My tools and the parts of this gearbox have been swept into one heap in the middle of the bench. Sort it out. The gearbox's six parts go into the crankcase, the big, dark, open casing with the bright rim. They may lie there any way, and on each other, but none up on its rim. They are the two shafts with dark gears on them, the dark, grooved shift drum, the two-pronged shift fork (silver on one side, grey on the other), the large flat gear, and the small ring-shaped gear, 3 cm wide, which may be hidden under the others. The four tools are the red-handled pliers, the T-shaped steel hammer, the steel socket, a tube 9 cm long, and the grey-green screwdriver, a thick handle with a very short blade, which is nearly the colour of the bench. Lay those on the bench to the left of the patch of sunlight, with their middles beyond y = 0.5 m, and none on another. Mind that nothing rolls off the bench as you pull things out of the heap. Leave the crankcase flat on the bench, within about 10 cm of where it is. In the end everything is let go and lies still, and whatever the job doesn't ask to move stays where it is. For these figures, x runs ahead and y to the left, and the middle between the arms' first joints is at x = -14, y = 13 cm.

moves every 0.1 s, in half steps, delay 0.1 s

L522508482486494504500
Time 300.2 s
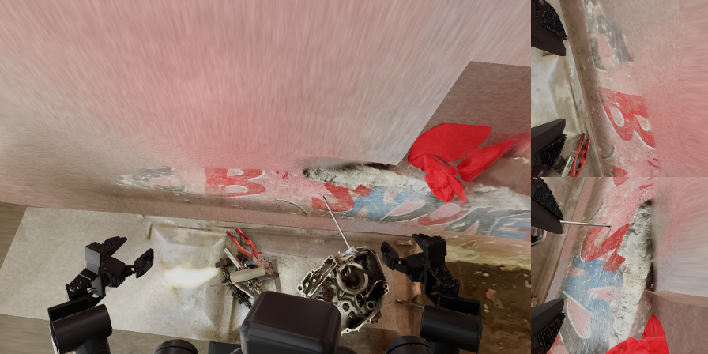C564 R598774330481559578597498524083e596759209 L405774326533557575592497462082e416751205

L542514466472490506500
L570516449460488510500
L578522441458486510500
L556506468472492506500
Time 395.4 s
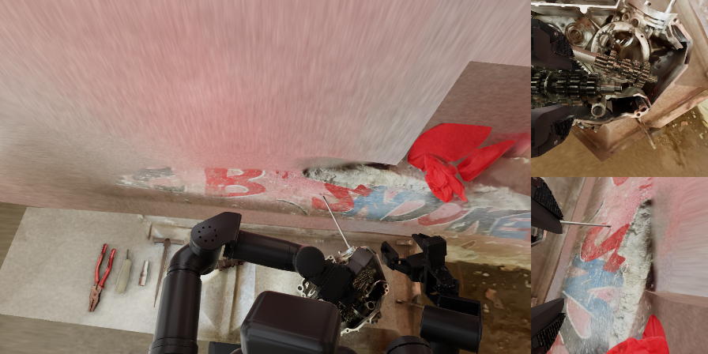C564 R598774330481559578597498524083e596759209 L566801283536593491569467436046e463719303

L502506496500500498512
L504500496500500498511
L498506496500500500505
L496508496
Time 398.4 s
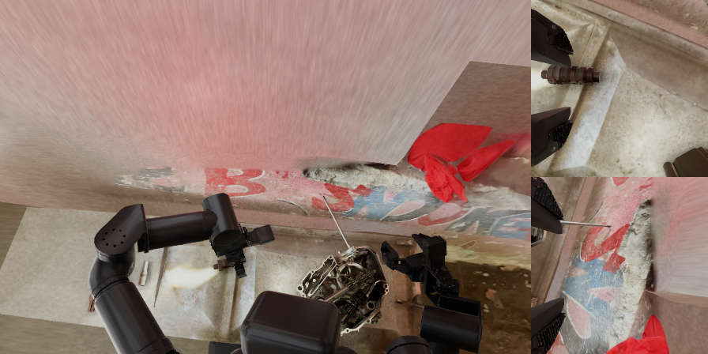C564 R598774330481559578597498524083e596759209 L474811318501600498531498405056e417702296

L466520510502506504500
L486504504
hold
L502496504
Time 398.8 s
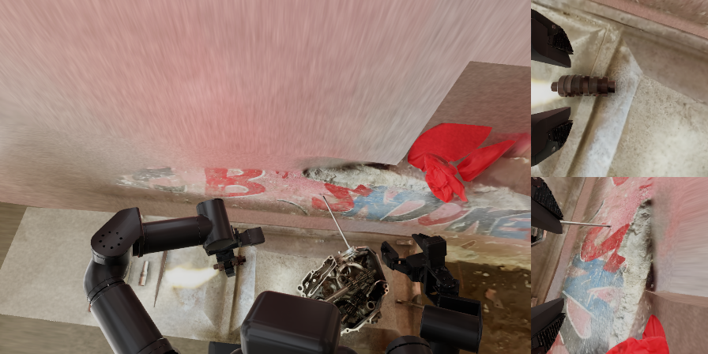C564 R598774330481559578597498524083e596759209 L467815319499600499528500404056e415703295

L502496504
L502498502
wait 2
L500528502
L500558502
L496568494
L496562490
L498546494
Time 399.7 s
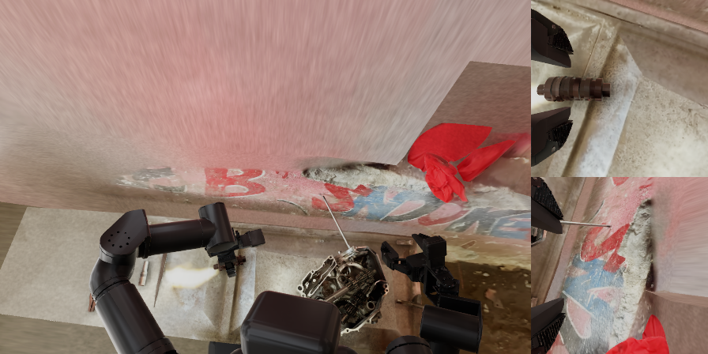C564 R598774330481559578597498524083e596759209 L467824321499600500528501404056e417707295

L498536494
L498522494498500500460
L498510494498500500460
L498504496500500500460
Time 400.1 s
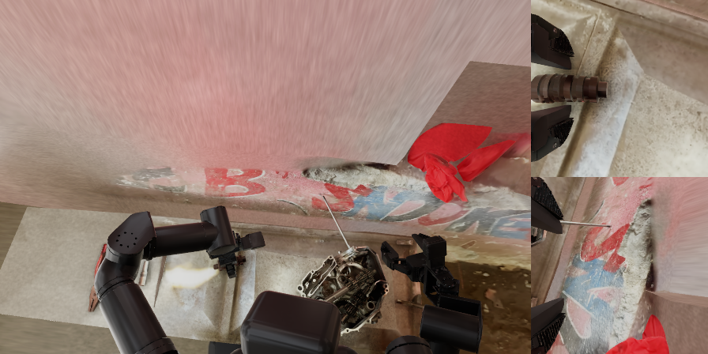C564 R598774330481559578597498524083e596759209 L467829320499600500528500404044e419710295

L498504498500500500464
L498504498500500500464
L500504498500500500464
hold
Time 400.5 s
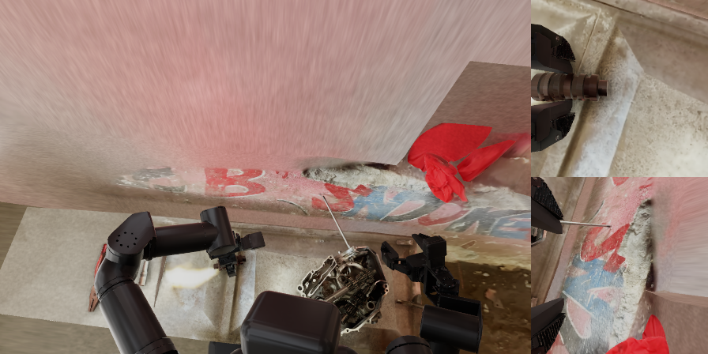C564 R598774330481559578597498524083e596759209 L467829320499600500528500404038e418710295

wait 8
L498476498
L498450498
L514414502
L532392508504498496490
L570392499508494486490
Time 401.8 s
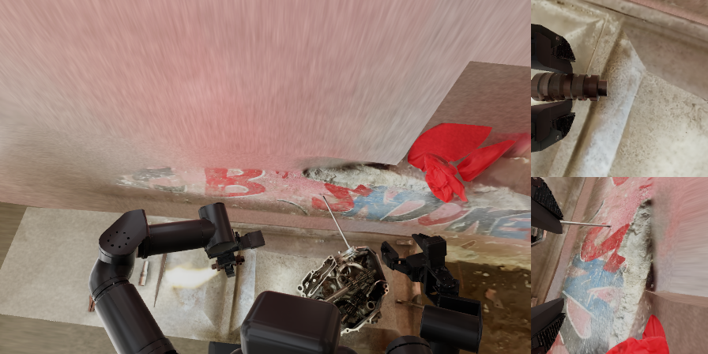C564 R598774330481559578597498524083e596759209 L467819318498600499528499404038e416706295

L598400493512492480490
L616410485510492476490
L616412483510492478490
L616414485510490478490
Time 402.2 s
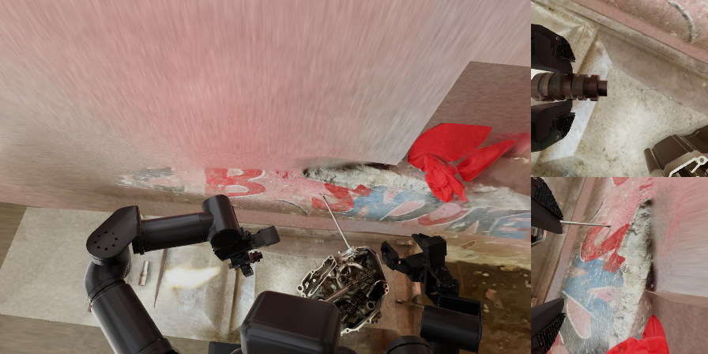C564 R598774330481559578597498524083e596759209 L486801315510599505534501406038e416701296

L616416483510492478490e526466518
L594432487508494482490e524468516
L570446489506496488490
L534470496504498494490
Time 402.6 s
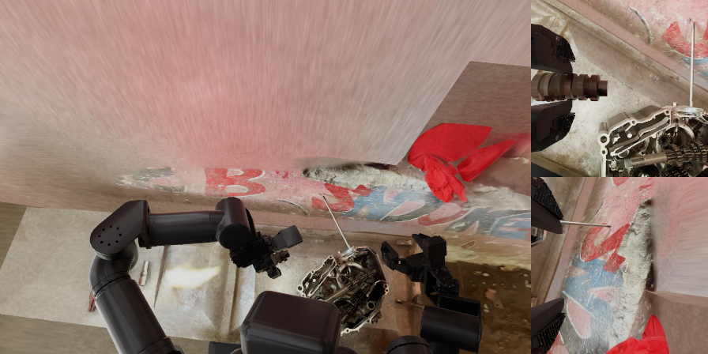C564 R598774330481559578597498524083e596759209 L506787312523597511540501408038e420697298

L516484500
L502494502
L502494504
L504494504
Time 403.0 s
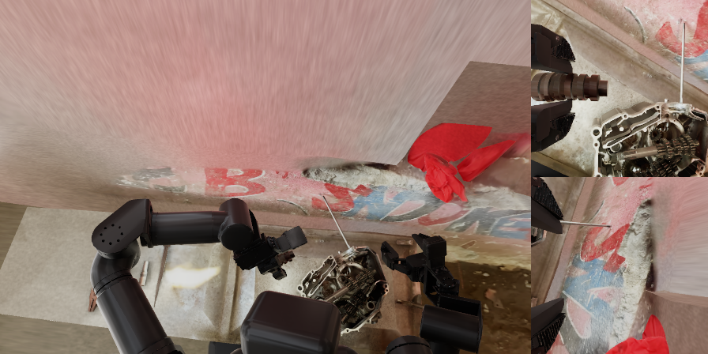C564 R598774330481559578597498524083e596759209 L509785311524596512541501409038e421696299

L504494504
L502496504
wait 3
L536502498502498496490
L572504497504496492490
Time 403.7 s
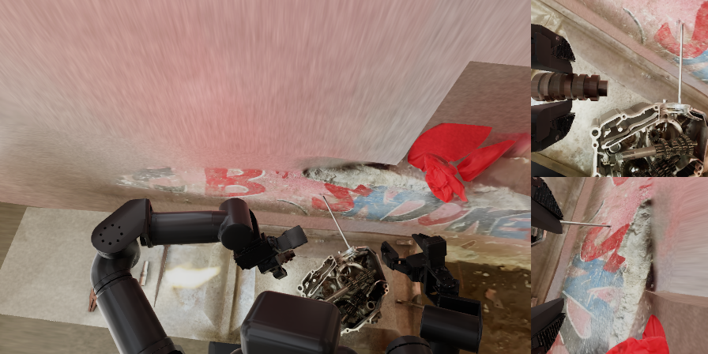C564 R598774330481559578597498524083e596759209 L510784312525596514541502409038e423696299

L608510487502496488490
L624514487502494488490
L634514487504494488490
L632514487504494486490
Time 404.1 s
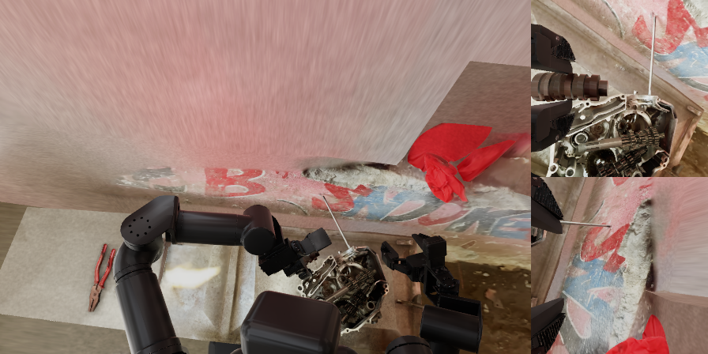C564 R598774330481559578597498524083e596759209 L531785312532593518545502411038e435700304

L632514487504494486490
L632516489504494486490e598530505
L624522487504496488490e594534497
L610532489504496488490
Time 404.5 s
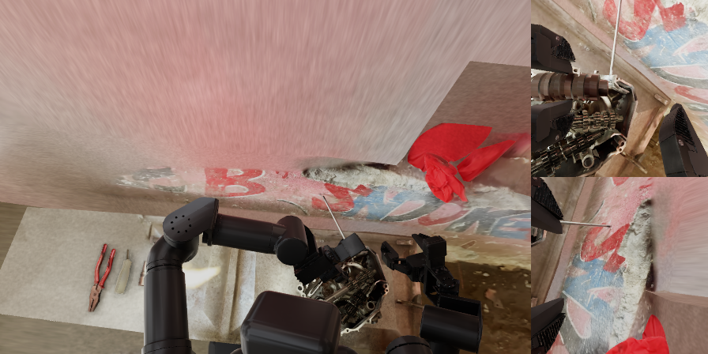C564 R598774330481559578597498524083e596759209 L558787311540589523549501413038e454707306

L566554489502498494490
L528570490
L502568494
L502552492
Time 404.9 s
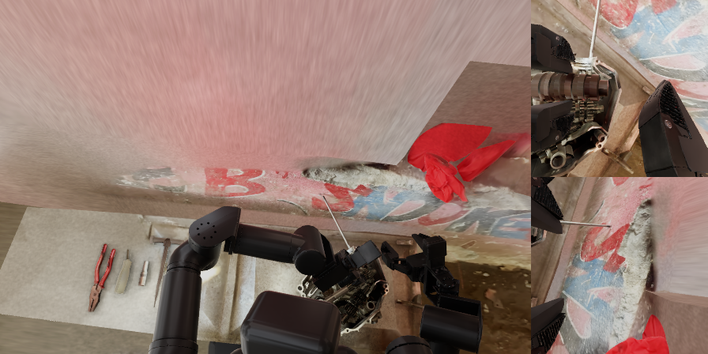C564 R598774330481559578597498524083e596759209 L569797310543586526550501414038e464715304

L504524492498500498514
L502510494498500500511
L502502494498500500510
L500504496
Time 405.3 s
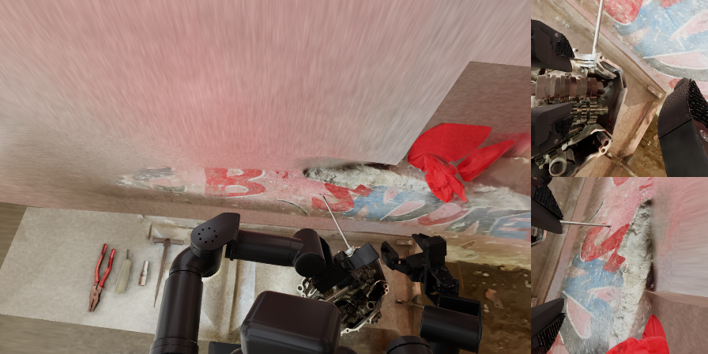C564 R598774330481559578597498524083e596759209 L570801310543586526551500414045e464721302

L500504496
L498504494
L500504494
hold
